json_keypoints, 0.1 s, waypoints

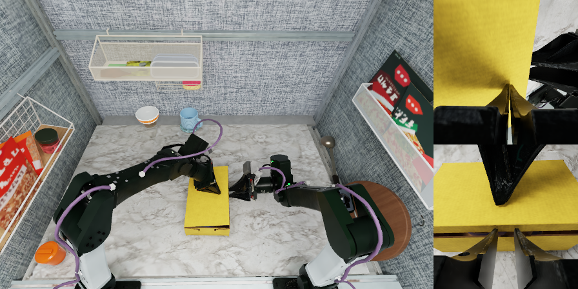R 297 -87 105, 5 98 -17, 100 -5 -1, 21. L 298 -36 118, 15 -60 -79, -2 -80 60, 0. Camera -76 -17 806, 65 -2 -76, -2 -100 1
{"right": {"points": [291.4, -204.6, 125.8, 276.7, -85.6, 105.2, 317.6, -87.6, 105.0]}, "left": {"points": [280.2, 35.3, 213.0, 298.2, -44.2, 124.4, 298.5, -28.2, 112.4]}}

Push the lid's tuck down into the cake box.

{"right": {"points": [289.7, -203.5, 119.9, 274.6, -84.9, 97.9, 314.4, -86.5, 97.6]}, "left": {"points": [282.1, 33.1, 204.2, 300.1, -47.3, 116.3, 300.6, -31.4, 104.2]}}
